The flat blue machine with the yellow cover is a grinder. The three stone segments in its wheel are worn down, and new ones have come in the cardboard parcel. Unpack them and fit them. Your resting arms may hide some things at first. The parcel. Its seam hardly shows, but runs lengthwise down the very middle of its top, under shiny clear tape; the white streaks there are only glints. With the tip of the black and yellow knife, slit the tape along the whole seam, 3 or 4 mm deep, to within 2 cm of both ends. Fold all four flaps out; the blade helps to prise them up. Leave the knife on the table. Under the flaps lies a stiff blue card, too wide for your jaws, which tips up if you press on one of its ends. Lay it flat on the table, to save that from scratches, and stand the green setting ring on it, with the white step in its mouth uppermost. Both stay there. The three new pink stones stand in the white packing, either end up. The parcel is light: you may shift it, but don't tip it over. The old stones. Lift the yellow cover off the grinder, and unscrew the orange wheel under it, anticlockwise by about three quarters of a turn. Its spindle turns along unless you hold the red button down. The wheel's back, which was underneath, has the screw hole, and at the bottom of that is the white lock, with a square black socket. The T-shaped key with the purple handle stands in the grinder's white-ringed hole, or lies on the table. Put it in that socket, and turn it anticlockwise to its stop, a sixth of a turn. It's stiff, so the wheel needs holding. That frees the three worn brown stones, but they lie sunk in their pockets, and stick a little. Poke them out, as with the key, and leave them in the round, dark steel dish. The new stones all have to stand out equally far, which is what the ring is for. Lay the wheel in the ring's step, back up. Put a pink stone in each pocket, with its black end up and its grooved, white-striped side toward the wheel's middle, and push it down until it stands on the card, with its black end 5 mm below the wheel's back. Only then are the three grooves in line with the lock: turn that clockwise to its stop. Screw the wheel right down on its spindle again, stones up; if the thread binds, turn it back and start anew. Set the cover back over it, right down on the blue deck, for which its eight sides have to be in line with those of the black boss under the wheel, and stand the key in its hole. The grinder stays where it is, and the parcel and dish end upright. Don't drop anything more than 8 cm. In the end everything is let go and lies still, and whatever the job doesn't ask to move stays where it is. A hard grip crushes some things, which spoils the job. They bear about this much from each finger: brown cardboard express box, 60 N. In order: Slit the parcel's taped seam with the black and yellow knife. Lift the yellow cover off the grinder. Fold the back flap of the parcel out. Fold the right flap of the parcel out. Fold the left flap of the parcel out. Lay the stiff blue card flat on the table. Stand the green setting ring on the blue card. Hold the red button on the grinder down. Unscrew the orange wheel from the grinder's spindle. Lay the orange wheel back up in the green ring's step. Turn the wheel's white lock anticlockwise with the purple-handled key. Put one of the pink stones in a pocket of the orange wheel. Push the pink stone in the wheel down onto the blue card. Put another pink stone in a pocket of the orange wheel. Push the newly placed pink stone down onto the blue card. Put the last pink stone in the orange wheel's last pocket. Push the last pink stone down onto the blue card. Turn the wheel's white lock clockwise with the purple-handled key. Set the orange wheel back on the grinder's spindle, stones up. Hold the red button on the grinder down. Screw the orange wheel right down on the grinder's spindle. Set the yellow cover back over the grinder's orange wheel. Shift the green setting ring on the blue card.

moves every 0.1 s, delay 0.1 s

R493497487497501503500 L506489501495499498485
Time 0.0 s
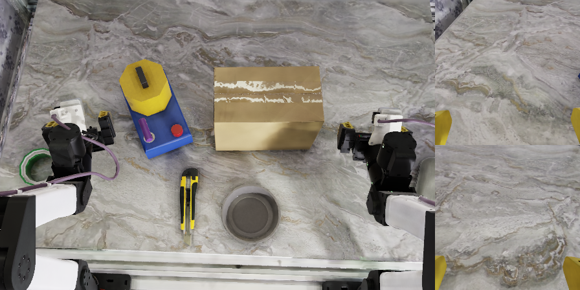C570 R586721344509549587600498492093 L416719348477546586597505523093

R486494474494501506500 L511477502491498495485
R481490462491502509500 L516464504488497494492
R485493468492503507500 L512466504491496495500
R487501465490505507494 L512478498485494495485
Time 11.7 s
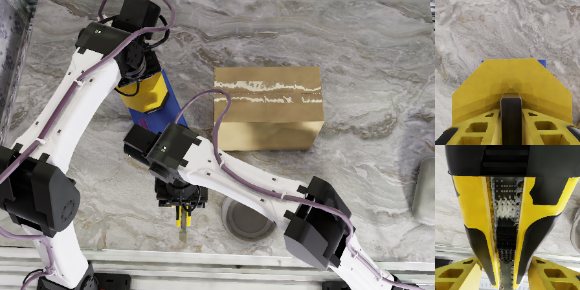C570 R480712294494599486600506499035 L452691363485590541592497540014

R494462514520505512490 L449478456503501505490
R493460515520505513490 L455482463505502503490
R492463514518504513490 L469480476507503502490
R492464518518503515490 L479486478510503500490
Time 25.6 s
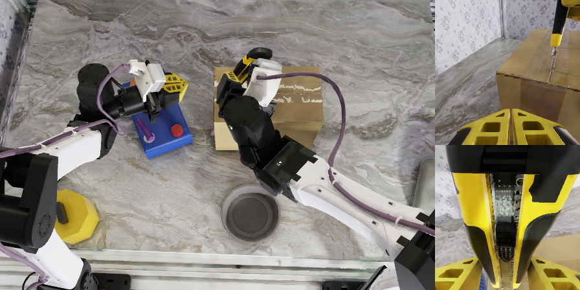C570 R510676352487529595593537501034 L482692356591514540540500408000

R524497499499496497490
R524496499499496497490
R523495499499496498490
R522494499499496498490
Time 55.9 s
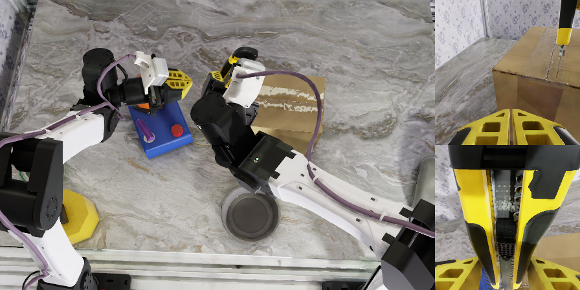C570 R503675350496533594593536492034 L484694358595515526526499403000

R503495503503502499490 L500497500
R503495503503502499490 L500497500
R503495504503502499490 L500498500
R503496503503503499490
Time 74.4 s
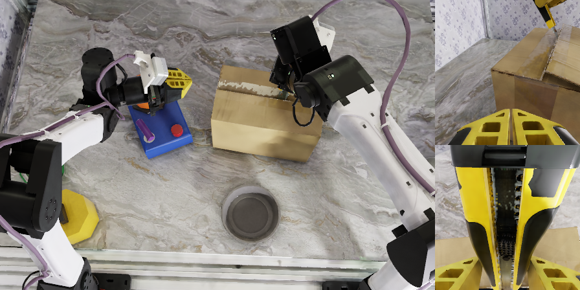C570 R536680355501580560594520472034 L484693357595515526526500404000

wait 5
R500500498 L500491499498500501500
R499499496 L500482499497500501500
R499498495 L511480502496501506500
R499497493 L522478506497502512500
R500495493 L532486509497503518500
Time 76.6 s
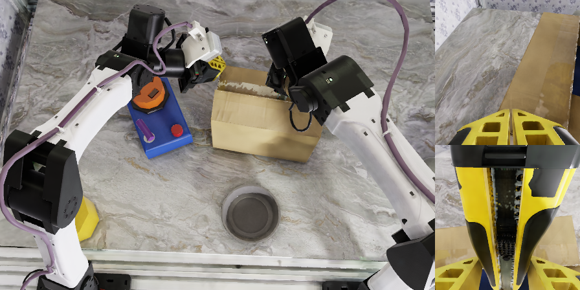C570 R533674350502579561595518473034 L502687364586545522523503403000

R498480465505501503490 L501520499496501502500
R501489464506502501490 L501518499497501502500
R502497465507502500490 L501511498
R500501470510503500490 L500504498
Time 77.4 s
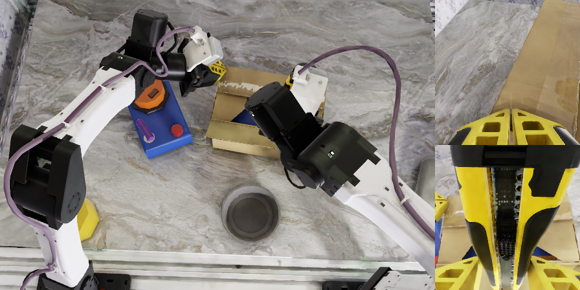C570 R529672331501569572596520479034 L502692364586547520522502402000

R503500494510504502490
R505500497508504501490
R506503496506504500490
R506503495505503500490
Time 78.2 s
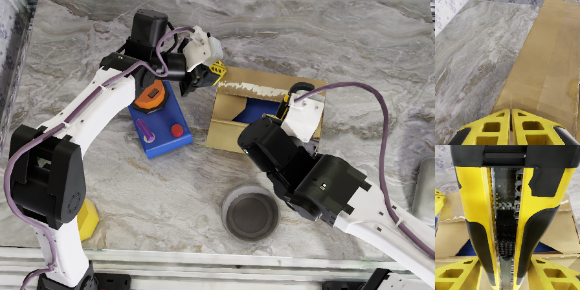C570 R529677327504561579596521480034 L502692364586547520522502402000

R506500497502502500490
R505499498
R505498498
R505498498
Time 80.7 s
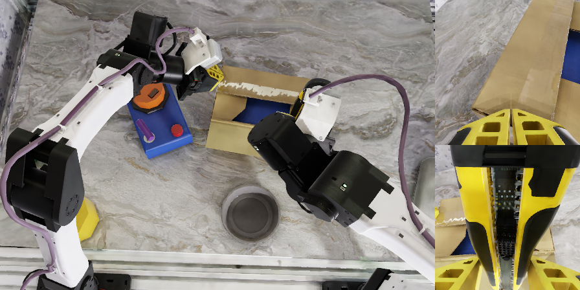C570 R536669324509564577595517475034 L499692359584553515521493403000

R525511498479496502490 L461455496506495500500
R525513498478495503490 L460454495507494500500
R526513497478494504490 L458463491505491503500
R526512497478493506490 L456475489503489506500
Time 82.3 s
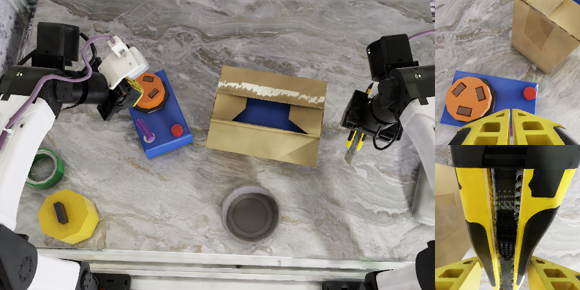C570 R570694330500599516593506465034 L460681345558574535555497416000

R497535505480498510490 L493485510506497500500
R500538503479498509490 L494485509506498500500
R503539501478498509490 L496485509506498499500
R505538501478498509490 L498485508506499499500
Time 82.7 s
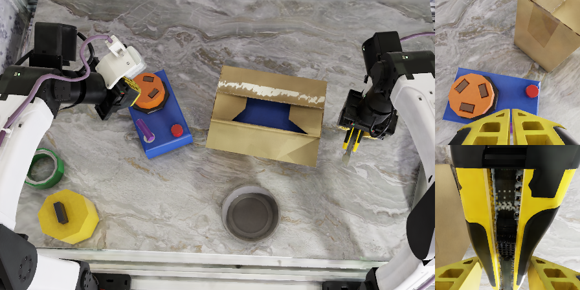C570 R572707334497600500594503465034 L459681346557574536556497417000

R508538502479499509490 L500486507506500499500
R510538502480499509490 L501490506505500499500
R512537502481499509490 L501495504
R507527498484499509490 L501498502
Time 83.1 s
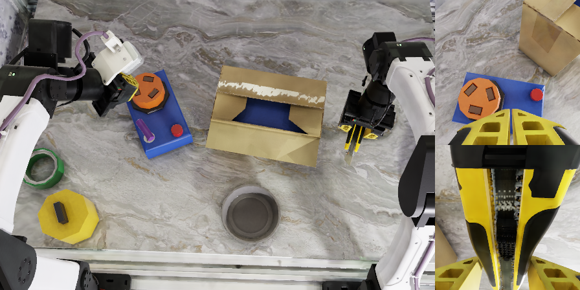C570 R577720338495599486594499465034 L458678347557572540557501418000

R503529494486499509490
R499533491488499508490
R497528491490500508490
R496523491491501508490
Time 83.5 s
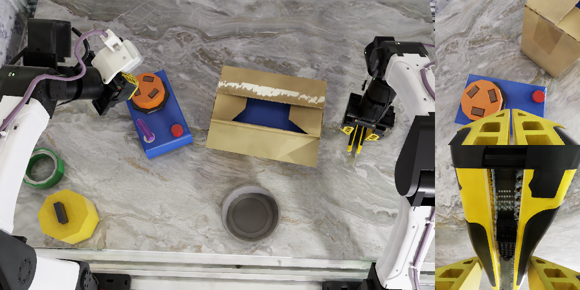C570 R580728339495597478594498467034 L458677348557571541557502418000

R496516489492501508490
R495515487492502508490
R495517486491502507490
R495516486491502507490
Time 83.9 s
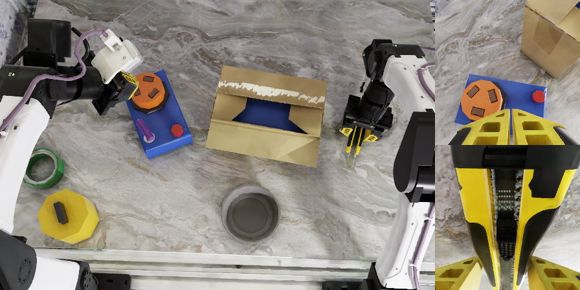C570 R580731340494597478594498467034 L458677348557571541557502418000

R495514488492502507490
R495513487492502507505
R495512487491502507500
R494509481489502508524
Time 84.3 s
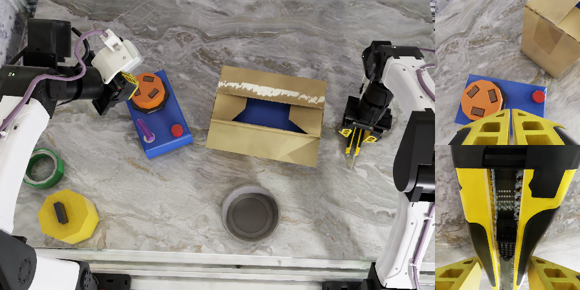C570 R580732340494597478594498467034 L458677348557571541557502418000

R494507476486502508524
R495490480489501507515
R495474485492501506500
R495461490495500506500
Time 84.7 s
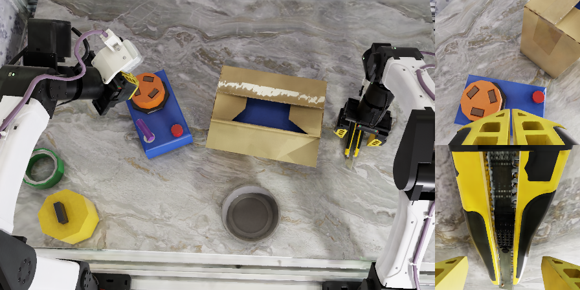C570 R580733338493597475594498467057 L458677348557571541557501418000

R494450489501495504500
R492444483506489502500
R492452480505490502500
R493454475504486500500
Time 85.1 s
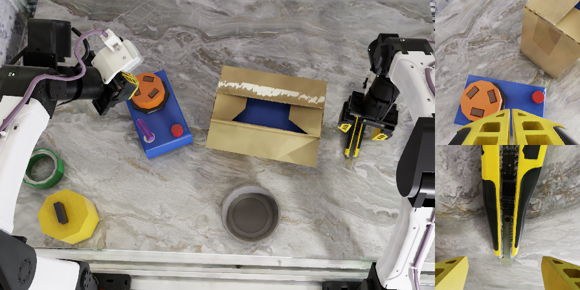C570 R580722339493598481596501470057 L458677348557571541557501418000

R494461472503482497500
R497465471503478496500
R499463475504475495500
R502465484505473496505
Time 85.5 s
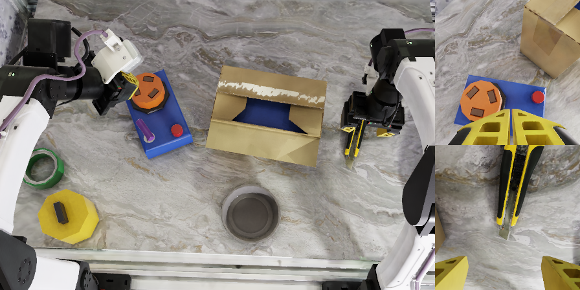C570 R578710335499600490599500486057 L458677348557571541557501418000

R502471489504472496505
R500476494502471496505
R497478498502471496500
R491474502503470496500
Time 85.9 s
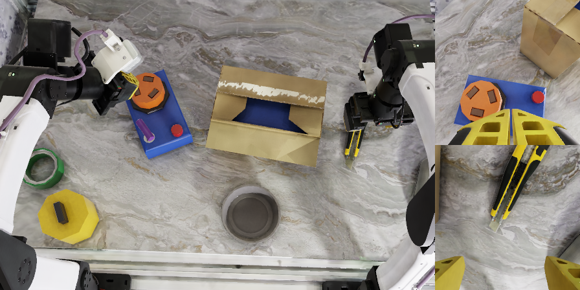C570 R579703335505600498599495511063 L458677348557571541557501418000

R487469506506470497500
R481464507507471497500
R477462505508471497500
R471460504509472497500
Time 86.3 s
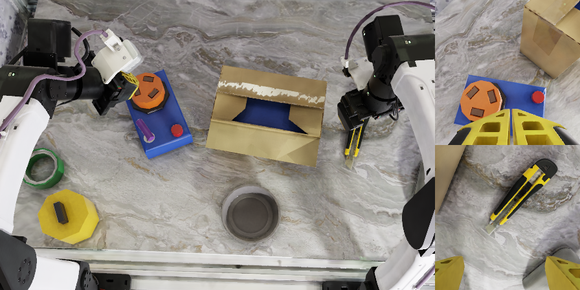C570 R575698339509599506592489537064 L458677348557571541557501418000

R468459502510473496500
R466459502511475496500
R465460502512476496500
R474468500510482497500
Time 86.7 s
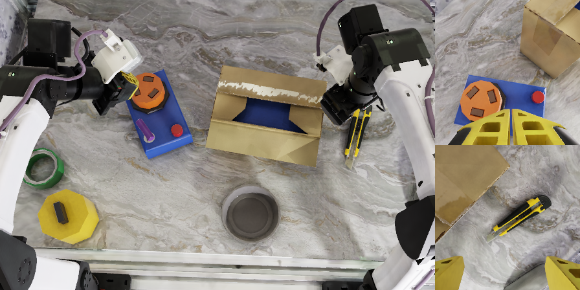C570 R564689342509598519579481558064 L458677348557571541557501418000

R473469501511483497505
R470468504513483496505
R473470505513485497500
R468469508515483498500
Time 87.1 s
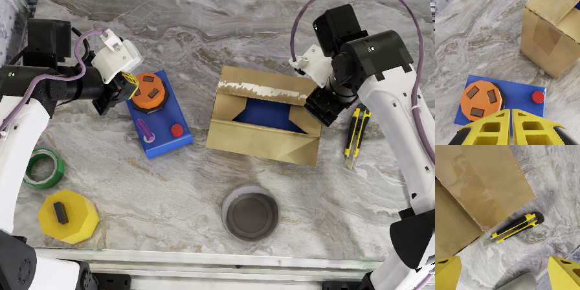C570 R555683342510596528566473570068 L458677348557571541557501418000

R465468511517483498500
R471471512516486499500
R466473511516483499500
R465477512517482498500
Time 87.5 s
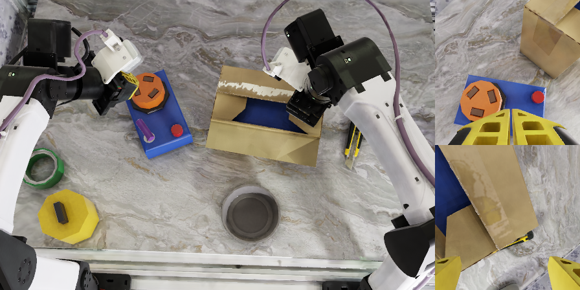C570 R545680343509592537552464577068 L458677348557571541557501418000

R463481514518481497500
R463486513517481498500
R470491513515484498500
R480490513512489499500
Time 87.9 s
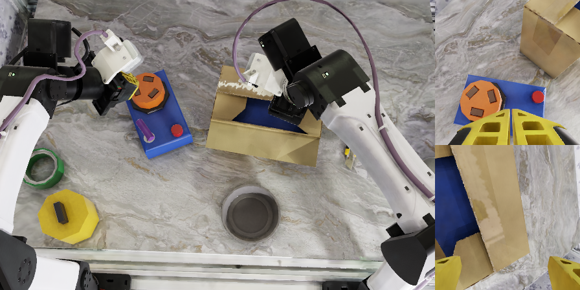C570 R535679346505587549536453581068 L458677348557571540557501418000

R484490511511490500500
R485491508509491500500
R486495506508491500500
R486494505507491500500
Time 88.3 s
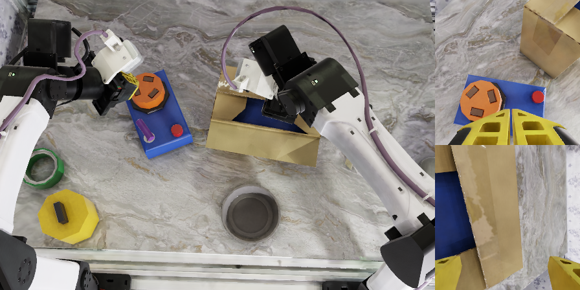C570 R532680348504584554527447581068 L458677348557571540557501418000

R486494505507492500500
R487493504507492500500
R487493504507492501500
R489493504506493501500
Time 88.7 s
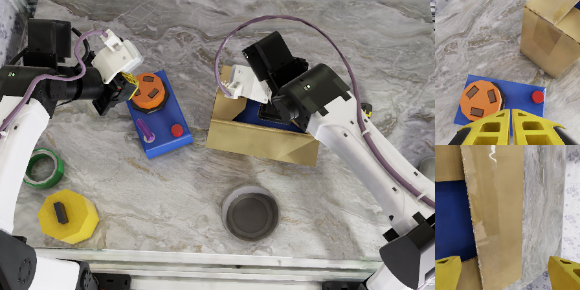C570 R529683348503583555519445582068 L458677348557571540557501418000

R491489504506495502500
R492486504506497503500
R493487503505498503500
R494487502505498503500
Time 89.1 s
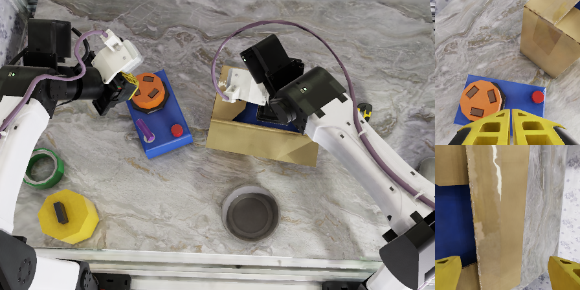C570 R528684349502583556516444582068 L458677348557571540557501418000

R494487502504498503500
R495489501504498503500
R496492501503499502500
R497495501
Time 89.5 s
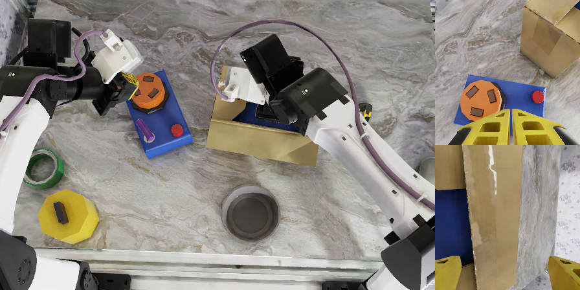C570 R527681349500581559516442580068 L458677348557571540557501418000

hold
hold
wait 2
R498508505501500502500
R495514510504501503500
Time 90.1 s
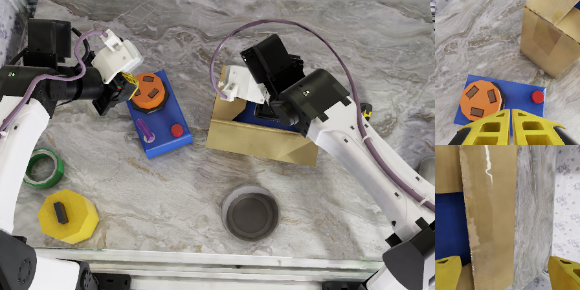C570 R526680349499580560516441579068 L458677348557571540557501418000

R496523512503501503500
R498526513502501502500
R502528511500500500500
R505533507498500499500
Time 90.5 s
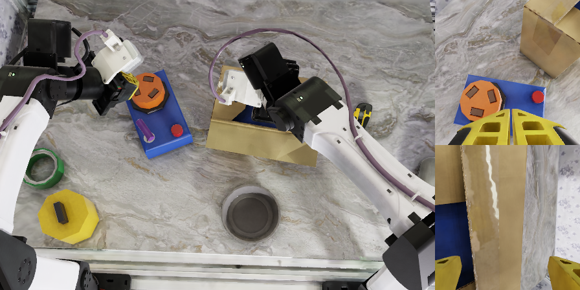C570 R525687351498579561517440578068 L458677348557571540557501418000

R507528509497500498500
R507519513497501499500
R504510518
R503511519
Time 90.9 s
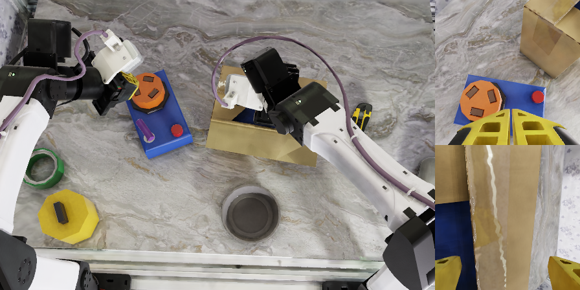C570 R527691352499579561515440578068 L458677348557571540557501418000

R501508520
R500505520
R499504516
R498506511
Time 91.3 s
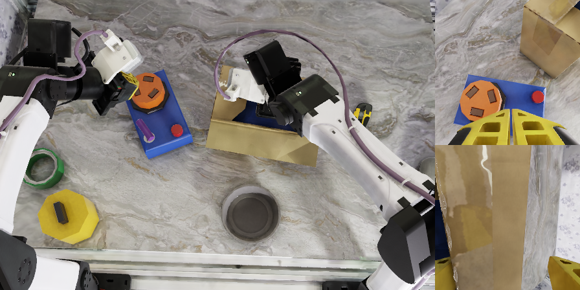C570 R528692356501579561515440578068 L458677348557571540557501418000

R501500506496500500500
R503492503495500500500
R504485503495500499500
R505481502495500499500
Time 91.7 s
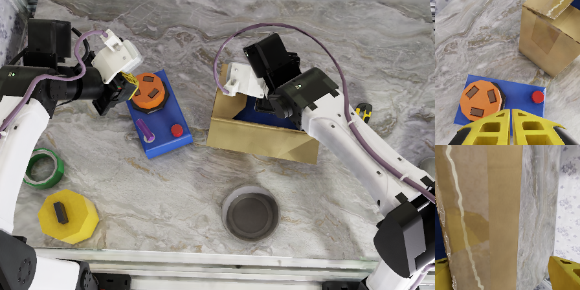C570 R528689358500579561515440578068 L458677348557571540557501418000

R506484505495500498500
R508490507493500498500
R509496511492500497500
R509499514492500497500
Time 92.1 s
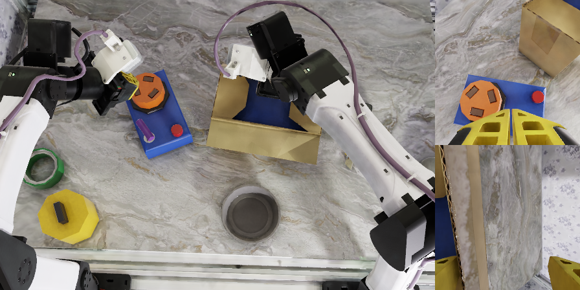C570 R528679362499578563517438577068 L458677348557571540557501418000

R508503518493499498500
R507505521494499499500
R507511522495499499500
R506515523495499499500
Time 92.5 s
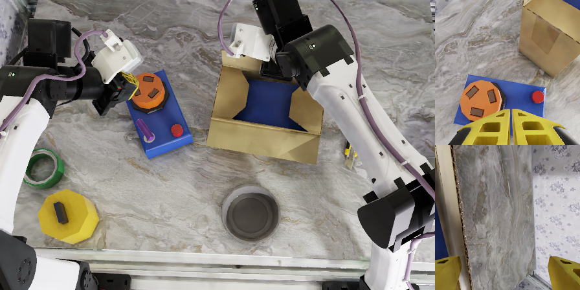C570 R530675370499577564517437576068 L458677348557571540557501418000

R505520523496499499500
R503523524497499500500
R502528522497499500500
R500528522499499502500
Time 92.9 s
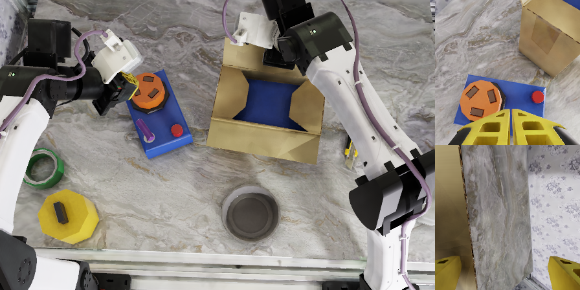C570 R531678377500578563517438576068 L458677348557571540557501418000

R500533516498499501500
R501539508496499500500
R501537503494499500500
R501528501495499500500
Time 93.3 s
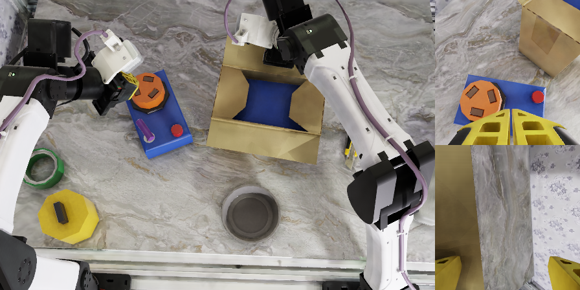C570 R532685380501578563516438577068 L458677348557571540557501418000

R502499500496499501500
R503481497496499501500
R503469497499503503500
R503468494501507505500
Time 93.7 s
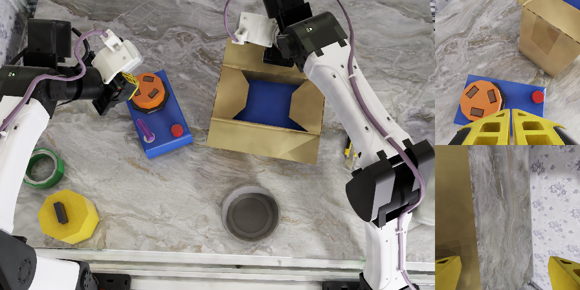C570 R532680382499576565516436575068 L458677348557571540557501418000

R505491485500514506500
R506506478499520508500
R510511470500525508500
R508499468504527509500
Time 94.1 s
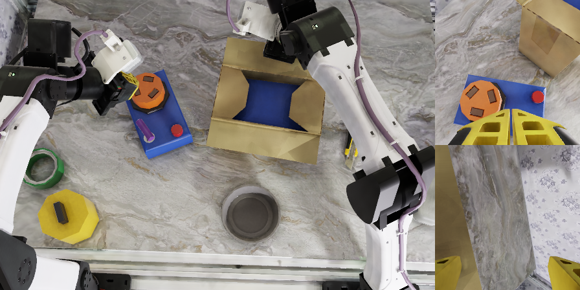C570 R533678378503577564527438573068 L458677348557571540557501418000

R509489471509529510500
R511486474510530511500
R514491473509531510500
R515495472508532508500
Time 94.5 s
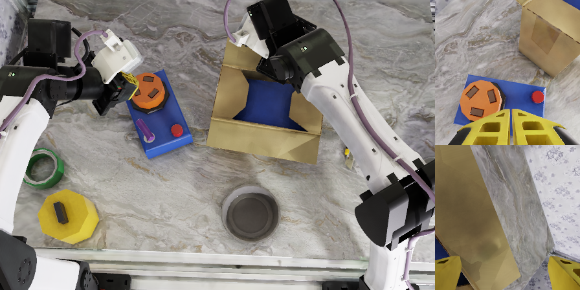C570 R534678369513575565547438562068 L458677348557571540557501418000

R515497470507532507500
R517498467506532506500
R520498465505532506500
R523497464505532505500
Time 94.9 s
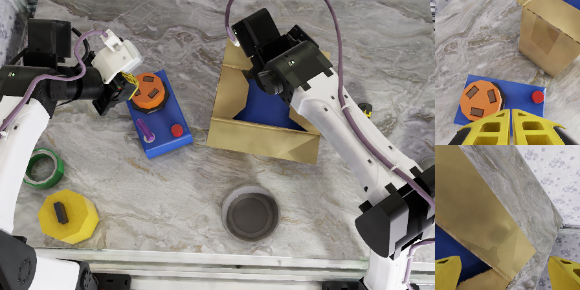C570 R534678363524572565567439542068 L458677348557571540557501418000

R523497464505532505500
R521498465505532505500
R519500467506531505500
R517500472506528505500
